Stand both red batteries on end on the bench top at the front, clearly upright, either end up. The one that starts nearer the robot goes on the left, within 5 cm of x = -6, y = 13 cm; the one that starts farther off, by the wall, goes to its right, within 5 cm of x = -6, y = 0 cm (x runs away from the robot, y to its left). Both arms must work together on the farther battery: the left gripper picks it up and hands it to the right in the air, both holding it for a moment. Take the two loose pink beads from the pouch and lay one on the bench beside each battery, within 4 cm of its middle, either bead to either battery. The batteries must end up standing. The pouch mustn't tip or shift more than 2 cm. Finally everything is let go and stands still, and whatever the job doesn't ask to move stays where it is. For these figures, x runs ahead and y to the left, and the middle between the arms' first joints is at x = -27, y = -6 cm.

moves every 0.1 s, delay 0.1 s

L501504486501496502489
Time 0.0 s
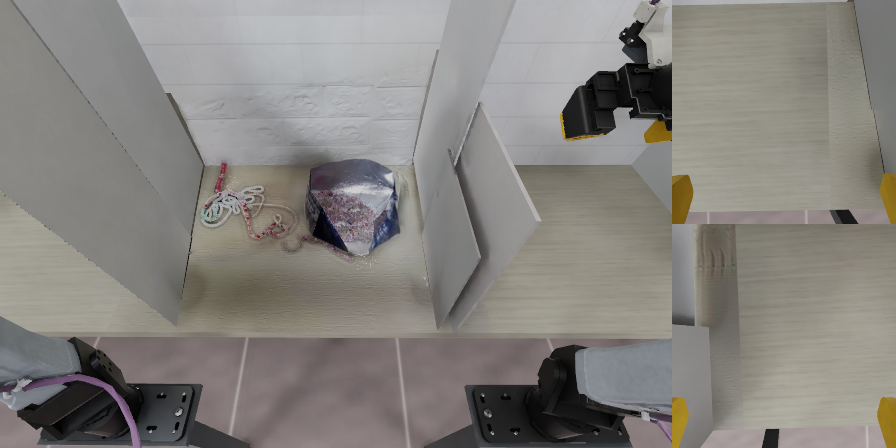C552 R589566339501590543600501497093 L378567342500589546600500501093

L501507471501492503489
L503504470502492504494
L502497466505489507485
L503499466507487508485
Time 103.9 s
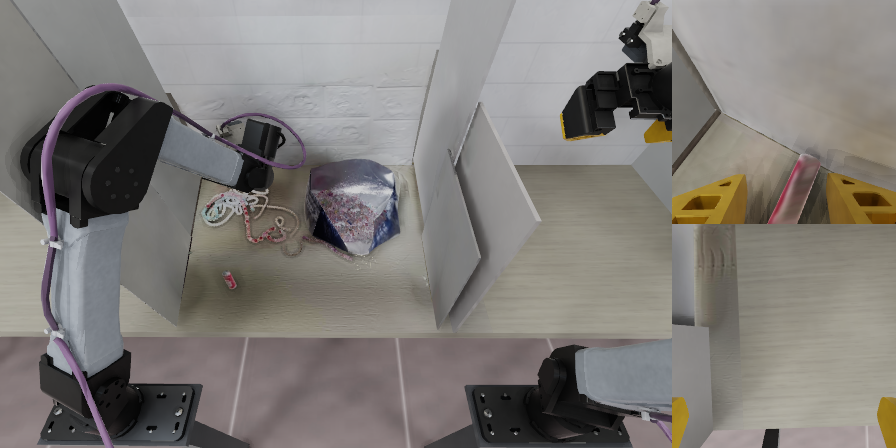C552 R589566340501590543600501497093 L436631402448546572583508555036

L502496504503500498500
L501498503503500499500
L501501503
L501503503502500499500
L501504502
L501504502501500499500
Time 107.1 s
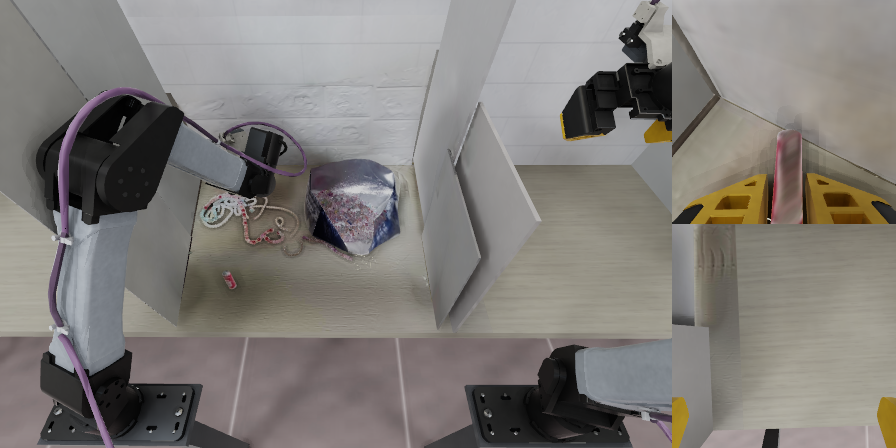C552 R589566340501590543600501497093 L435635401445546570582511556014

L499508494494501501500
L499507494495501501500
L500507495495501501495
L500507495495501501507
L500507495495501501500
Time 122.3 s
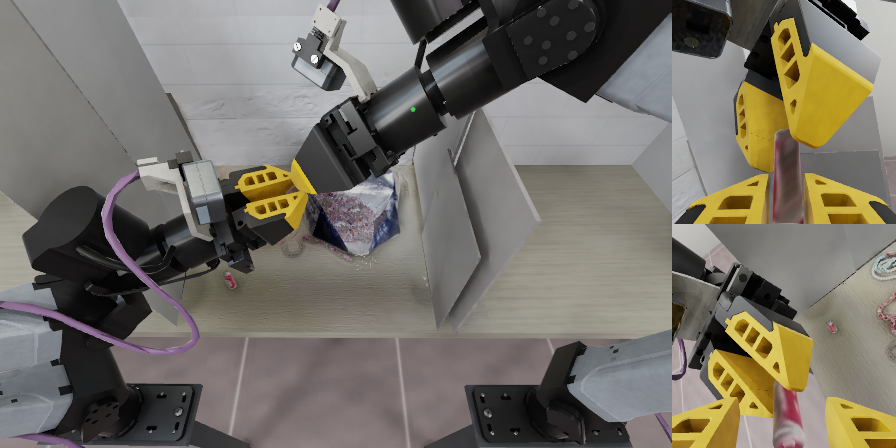C552 R492558314421561500533543584039 L492560314589471534540521411013

R503497499 L499494498502501498490
R503497499 L499494498502501498490
R503496499 L499494498502501498490
R503497498 L499494497502501498490
R503497498 L499494497502501498490
R503497499 L499494497502500498490
R502496499 L499494498502500498490
R502496498 L499494498502500498490
R503496499 L499495498
R503496499 L499495498
R503496498 L499494498502501498490
R503496499 L499495498
R503496498501500501495 L499495498
R502496498501500501495 L499495498
R503496498501500501490 L499495498
R503496499501500501490 L500495498
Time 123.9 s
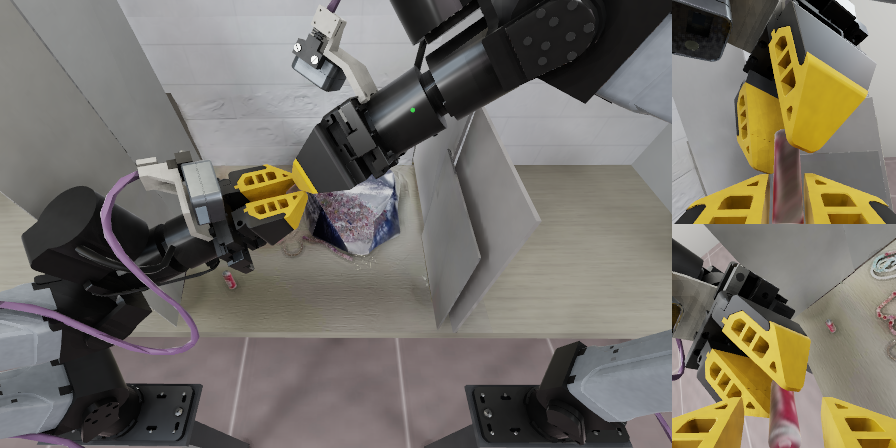C552 R492558314421561500533543584033 L492560314589470533540522411013

R503496498501500501490 L500495498
R502496498501500501495 L500495498
R503496499 L499495499
R503496499 L499495499
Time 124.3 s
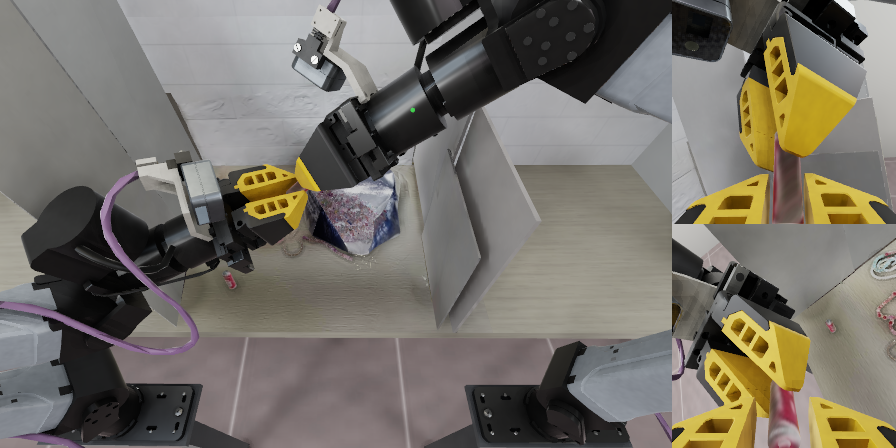C552 R492558314421561500533543584022 L492560314589470533540522411013

R503496498 L499495499
R503496498 L500495498
R503496498501500501495 L500495498
R503496498501500501495 L500495498
R503496499501500501490 L499495499
R502496499500500501491 L499495499
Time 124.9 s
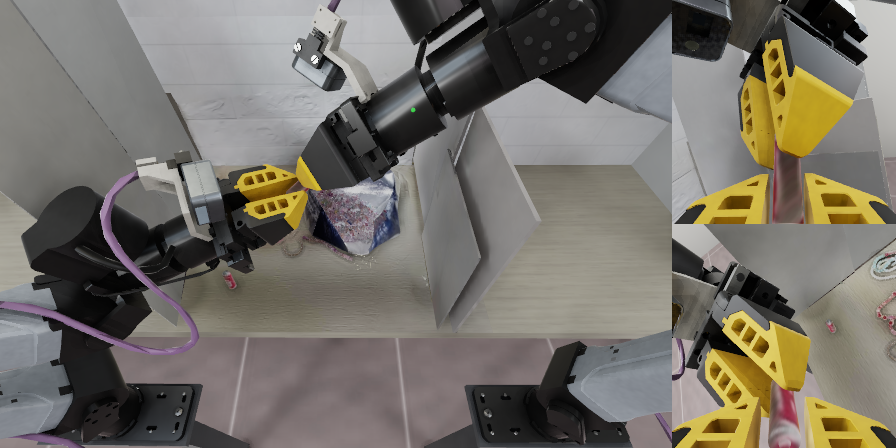C552 R492558314421561500533543584016 L492560313589470533540522411013

R502497499500500501493 L499496499
R502497499500500501493 L500496498
R502497499500500501495 L500496499
R502497499500500501495 L500496499
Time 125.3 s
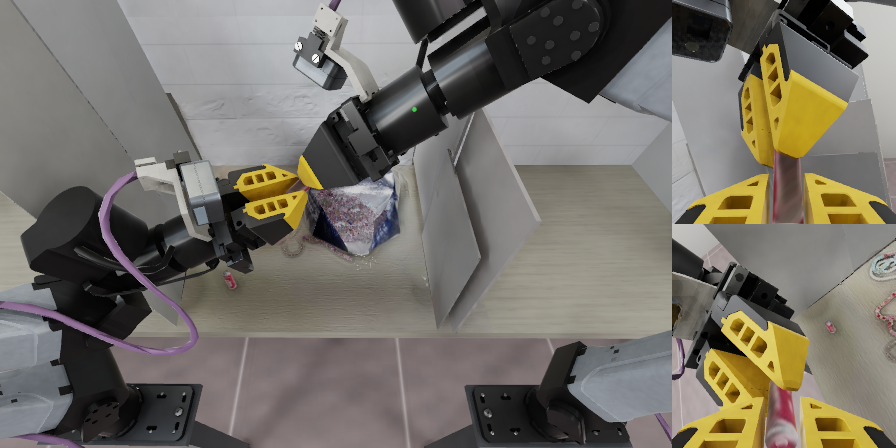C552 R492558314421561500533542584013 L492559313590470533540522411013

R502497499500500501505 L499496499
R502497499 L500496499
R501497498 L500496499
R501498498 L500496499
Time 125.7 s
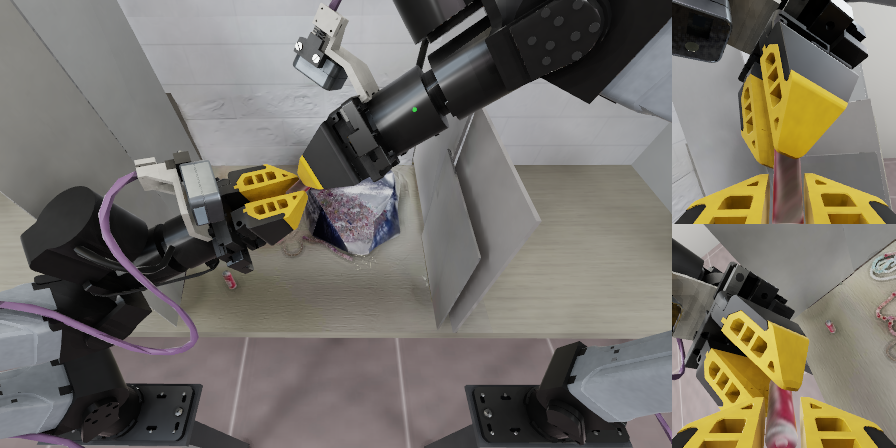C552 R492558314421561500533543584013 L492559313590470533540522411013

R501498498 L499496499
R501498499 L499496500
R501497499 L499496500
R501498499 L500496499
R501498499 L500496499
R501498499 L500496499
R501498499 L499496500
R500498498 L499496500
R500498498 L499496500
R500498499 L500497499
R501498499 L500497499
R501498499 L500497499
R500498499 L499497500
R500498499 L499497500
R500498499 L499497500
L500497500
L500497500
L500497500
L500497500
L500497500
L500497500
